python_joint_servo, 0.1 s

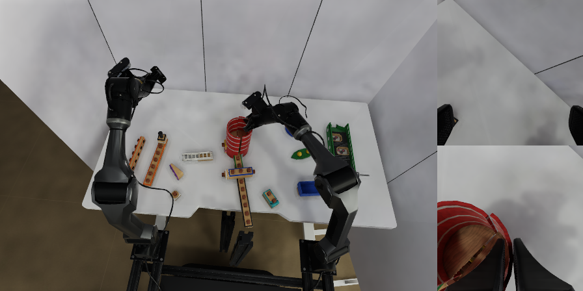R joints 28 112 -101 15 49 -29, 438 -25 171, 39 46 -80, 77 -64 1, 6. L joints 3 90 -107 -2 66 -39, 434 321 329, 69 -2 -73, 48 -74 47, 99. Camera -149 49 993, 49 3 -87, 7 -100 1
right.servo_j([0.481, 1.953, -1.770, 0.265, 0.863, -0.504])
right.gripper.move(0.006)
left.servo_j([0.046, 1.575, -1.871, -0.042, 1.158, -0.678])
left.gripper.move(0.099)

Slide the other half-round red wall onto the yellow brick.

right.servo_j([0.486, 1.950, -1.762, 0.266, 0.861, -0.491])
right.gripper.move(0.000)
left.gripper.move(0.100)
